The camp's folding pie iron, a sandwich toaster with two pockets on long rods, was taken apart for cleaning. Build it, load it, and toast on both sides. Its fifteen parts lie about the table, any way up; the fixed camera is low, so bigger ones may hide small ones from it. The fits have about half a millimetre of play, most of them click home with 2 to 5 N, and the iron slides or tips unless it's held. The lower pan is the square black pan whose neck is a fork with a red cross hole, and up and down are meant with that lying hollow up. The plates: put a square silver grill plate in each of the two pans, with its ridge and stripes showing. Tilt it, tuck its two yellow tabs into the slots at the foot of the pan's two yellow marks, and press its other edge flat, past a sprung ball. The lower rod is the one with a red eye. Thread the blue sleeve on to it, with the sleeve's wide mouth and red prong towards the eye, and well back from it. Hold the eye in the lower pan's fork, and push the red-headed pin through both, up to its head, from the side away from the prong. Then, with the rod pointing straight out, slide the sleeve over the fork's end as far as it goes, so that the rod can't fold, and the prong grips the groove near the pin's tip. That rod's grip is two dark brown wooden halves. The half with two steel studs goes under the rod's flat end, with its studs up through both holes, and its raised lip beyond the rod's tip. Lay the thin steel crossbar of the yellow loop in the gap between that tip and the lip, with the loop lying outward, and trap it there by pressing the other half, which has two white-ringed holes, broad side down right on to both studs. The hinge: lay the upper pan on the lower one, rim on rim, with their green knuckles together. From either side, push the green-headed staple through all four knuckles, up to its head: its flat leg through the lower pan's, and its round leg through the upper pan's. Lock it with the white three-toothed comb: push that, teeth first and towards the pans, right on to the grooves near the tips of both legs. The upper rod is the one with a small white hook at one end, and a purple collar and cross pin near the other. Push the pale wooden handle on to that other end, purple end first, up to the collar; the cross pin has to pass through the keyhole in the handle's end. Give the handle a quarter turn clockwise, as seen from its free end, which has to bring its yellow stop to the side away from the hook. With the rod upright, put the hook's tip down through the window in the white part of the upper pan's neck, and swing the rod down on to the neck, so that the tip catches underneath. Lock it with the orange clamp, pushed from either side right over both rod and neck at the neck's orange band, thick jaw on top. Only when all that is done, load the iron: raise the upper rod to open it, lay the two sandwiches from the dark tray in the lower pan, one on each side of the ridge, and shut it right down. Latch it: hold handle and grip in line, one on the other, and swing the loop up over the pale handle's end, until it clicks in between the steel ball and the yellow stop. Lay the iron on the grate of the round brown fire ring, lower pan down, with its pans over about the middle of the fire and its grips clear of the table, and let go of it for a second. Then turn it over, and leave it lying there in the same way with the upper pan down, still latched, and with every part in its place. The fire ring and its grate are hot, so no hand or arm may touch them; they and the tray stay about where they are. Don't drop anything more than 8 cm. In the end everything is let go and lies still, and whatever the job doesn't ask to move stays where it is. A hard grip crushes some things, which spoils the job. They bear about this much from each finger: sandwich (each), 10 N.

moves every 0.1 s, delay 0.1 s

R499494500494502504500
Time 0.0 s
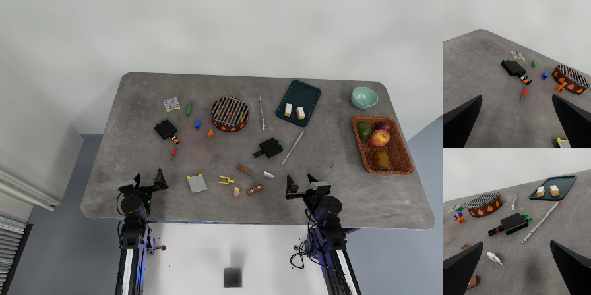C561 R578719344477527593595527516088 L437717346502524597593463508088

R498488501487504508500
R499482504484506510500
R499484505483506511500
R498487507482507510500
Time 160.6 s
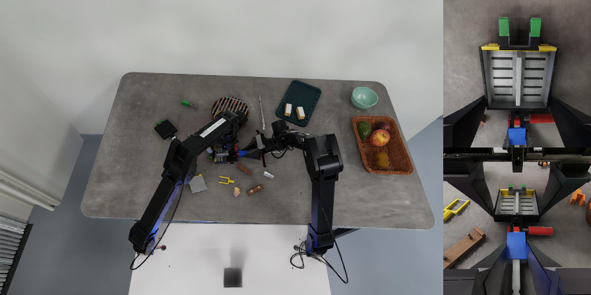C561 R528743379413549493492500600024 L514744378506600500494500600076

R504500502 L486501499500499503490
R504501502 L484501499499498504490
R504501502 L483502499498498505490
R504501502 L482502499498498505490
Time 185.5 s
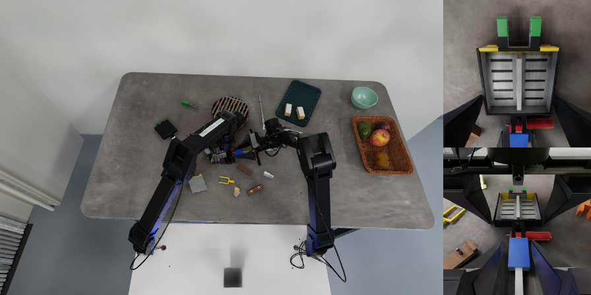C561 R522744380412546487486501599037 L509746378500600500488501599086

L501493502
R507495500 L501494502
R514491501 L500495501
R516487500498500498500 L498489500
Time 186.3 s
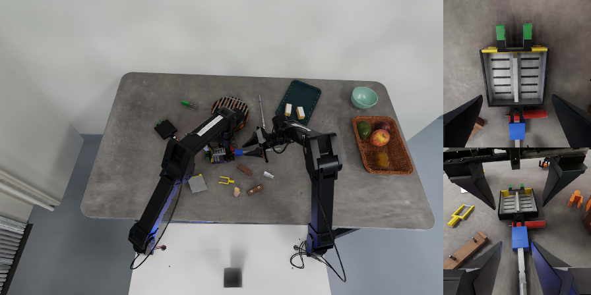C561 R529738379416552487490508599037 L508740379501600501491500600086

R496491484490505483509 L475473505502514497500
R498494484490506482506 L469474504502517497500
R499496485491506483500 L468475504503518497500
R501499490494505488500 L480483503503514497500
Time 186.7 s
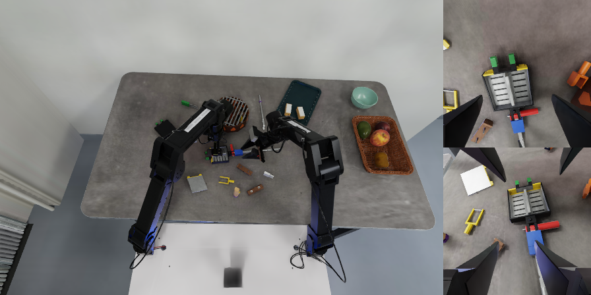C561 R527735374427567483497521598046 L498731381503600502507498600086

R501499491495506487500 L480483502504514497500
R501500490495507485500 L475482500504517497500
R500500491496505488500 L480484501504513497500
R502501491496506488500 L478484501505514498500
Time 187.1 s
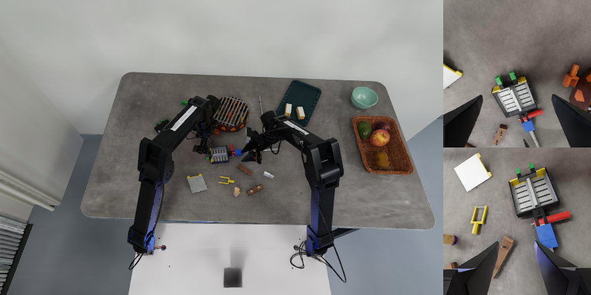C561 R526735370439577482507528596046 L488725381506600504524495597086

R504501490496507485500 L476484498505517498500
R503500492498505488500 L481485499504513498500
R503499491498506488500 L479485499505513498500
R505499492499508486500 L479487495505515498500
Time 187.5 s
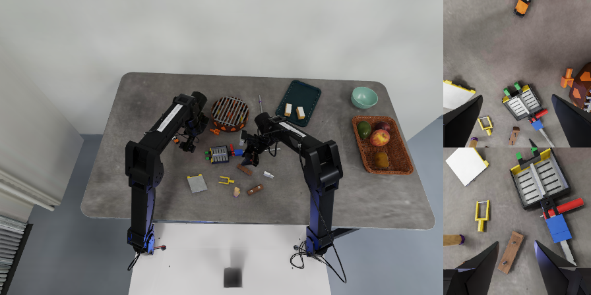C561 R527736366450585482518530594046 L479720380508599507539491591086

R504499493499507488500 L482487498505512498500
R505499492500507487500 L492491502504507499500
R508498491500509485500 L501497502502504499500
R509497489502511482500 L502498501
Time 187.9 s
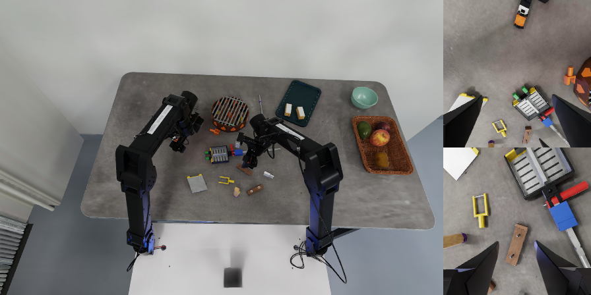C561 R529736363463592485531527591046 L474717379510599509550488586086

R510498489503512482500 L502497501
R511500491504512482500 L502497501
R511501494505512484500 L502497502
R509500496504509489500 L502497502
